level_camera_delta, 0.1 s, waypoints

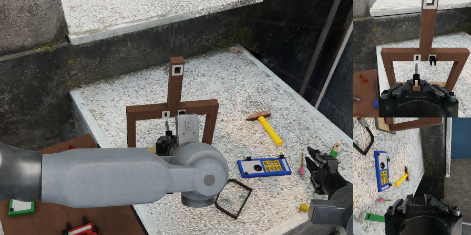R 372 684 603, -6 35 93, -2 -94 35, 25. L 28 674 630, -14 58 80, 99 0 17, 15. Camera 869, 5 69 72, 100 -7 0

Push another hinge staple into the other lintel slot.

R499500501501498500501 L504494506501499499485
